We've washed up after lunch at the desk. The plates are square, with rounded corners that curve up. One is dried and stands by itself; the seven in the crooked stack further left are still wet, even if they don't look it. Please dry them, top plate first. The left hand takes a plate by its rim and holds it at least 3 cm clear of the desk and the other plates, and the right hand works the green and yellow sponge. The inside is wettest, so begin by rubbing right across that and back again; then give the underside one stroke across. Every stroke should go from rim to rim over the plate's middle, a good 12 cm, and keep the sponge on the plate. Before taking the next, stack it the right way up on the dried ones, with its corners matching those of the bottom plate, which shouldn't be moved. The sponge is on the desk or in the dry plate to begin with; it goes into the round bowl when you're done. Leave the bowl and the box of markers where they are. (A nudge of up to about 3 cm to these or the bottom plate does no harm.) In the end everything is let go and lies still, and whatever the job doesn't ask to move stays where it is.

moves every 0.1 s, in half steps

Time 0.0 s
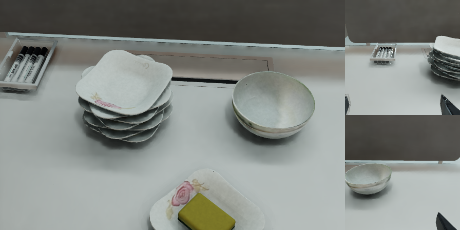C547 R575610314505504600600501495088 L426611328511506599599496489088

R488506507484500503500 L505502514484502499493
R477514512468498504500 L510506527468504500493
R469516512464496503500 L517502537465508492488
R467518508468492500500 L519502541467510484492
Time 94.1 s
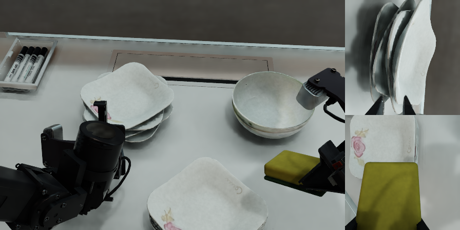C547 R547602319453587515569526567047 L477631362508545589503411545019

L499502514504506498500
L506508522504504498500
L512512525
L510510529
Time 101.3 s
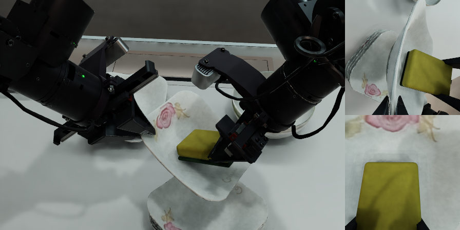C547 R517603331450586507554525581047 L496599333564575515576435502008

R466484532 L506498496
R472474530 L506498494
R473456538 L506498494
R476456536 L504498496
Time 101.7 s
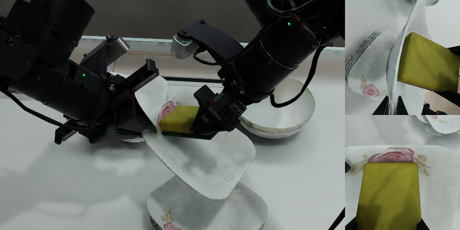C547 R512597338451587506554525580047 L496599333565575516576434502008

R480462527 L502502496
R489490509504500504490 L499502492
R498518494504502506490 L500502494
R513540479504502506490
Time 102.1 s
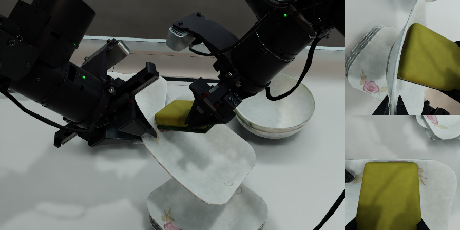C547 R511597337449586506553526580047 L496600332564576513576435503008

R526550472506504504490 L500498506
R521536480 L503492508506498498493
R529524478 L503492508506498498493
R544524465 L501494508
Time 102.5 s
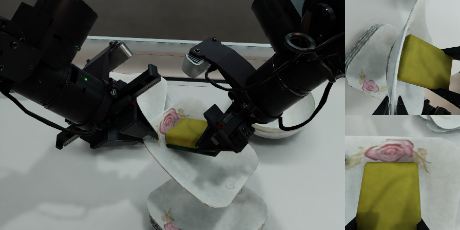C547 R514602334446584510554525580047 L497600331565575512576435503008

R542522467 L497494510
R549528462495500492490 L491496515506494504493
R557534454495500492490 L491500513504496504493
R549528460495500492490 L493500509
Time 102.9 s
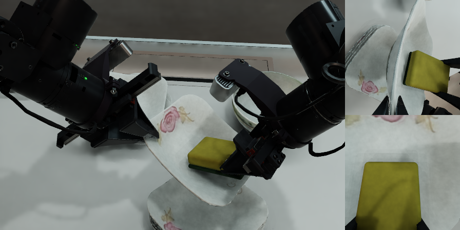C547 R523606326445583510553525581047 L497599332565575513575434502008

R549514462497500492490 L496500506
R561506458495500492490 L496500504
R563498457495502492490 L496502502
R552496464495500492490 L496506500
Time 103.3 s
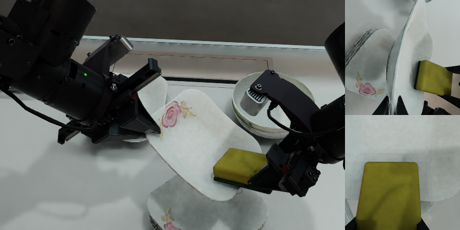C547 R531605321446583511554524581047 L497598332566574514574433500008

R546486471495500492490 L494510498
R542476477493500492490 L494510498
R537472487504502498490 L492502501498496502493
R530472500518502503490 L490496501498496498493
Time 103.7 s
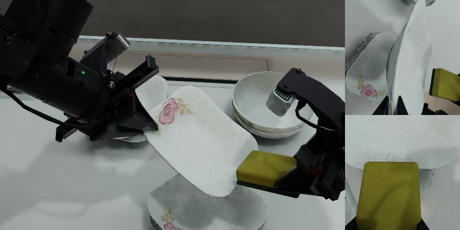C547 R538601318447584512554523581047 L496597334566574516574433501008

R525476508529500508490 L492486503497494492493
R517478517535500512490 L492480503497492490493
R514480525539498511490 L494476500495492486493
R512480529541498511490 L494474500495492484493
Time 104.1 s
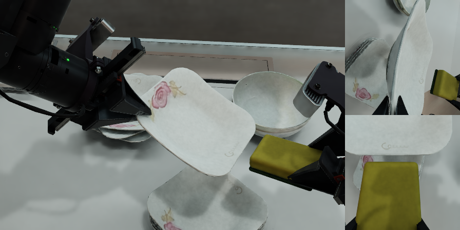C547 R542598320442576528553510584047 L494592336569569522569428504008

R508482531543498513490 L494472502495492482493
R504482532543498513490 L494470504495492482493
R499478536543498513490 L494468502495492480493
R495478540541498515490 L494468502493494480493
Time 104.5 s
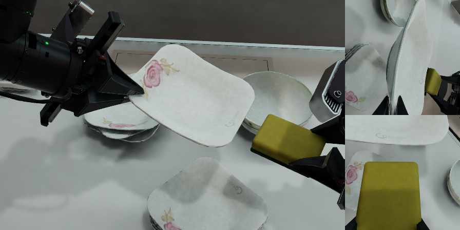C547 R542596325435562544552493585047 L492584338575560528560421509008

R489478541541498515490 L496468502493494480493
R485476543541498517490 L496468502495496480493
R481470545541498519490 L496464502497496480493
R477466546542498521490 L496466502495496480493
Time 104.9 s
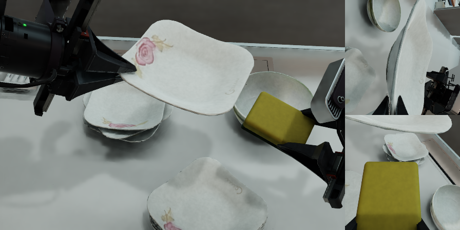C547 R539594332429543555552479583047 L490577340580551531550414512008

R473462544542496521490 L498470504495494482493
R469458544542496523490 L498470504495494480493
R471460540538496523490 L498474502495496482493
R474462534534496522490 L500480502495498484493
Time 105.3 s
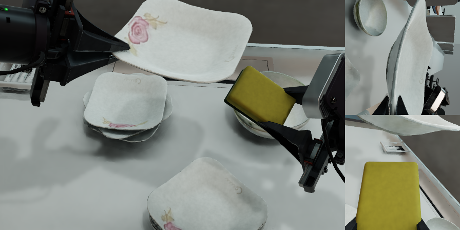C547 R533590339422520559552468579047 L489570342583542536540409515008

R480464527527498518490 L502486502495498488493
R489472519519500511490 L504494500495500492493
R493474515515500511490 L502498498
R493478513513500511490 L502500498
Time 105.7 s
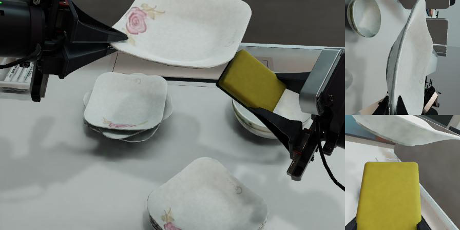C547 R530587342419508559552463577047 L489568343584539537536408516008

R491480513513500511490 L502500498
R493480513513500511490 L504500496496502498493
R493480515513500511490 L504502496
R493478515513502511490 L502502498
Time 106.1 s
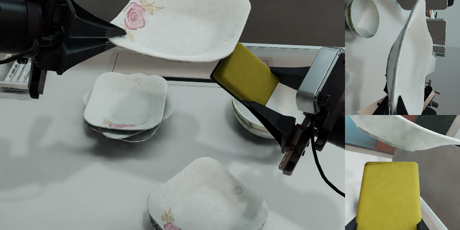C547 R528585343418500557552461576047 L489566343584538537535408516008

R497480510511502507490 L502502498
R501484508506504506490 L504508498
R504490506504504504490 L504512498
R504492506 L506512496
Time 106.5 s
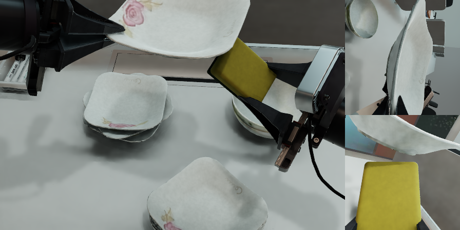C547 R527584344417496556553460575047 L488565343584538538535408516008

R504492506 L506512496
R504492506 L506512496
R504494506 L504510496
R504496504 L504508498
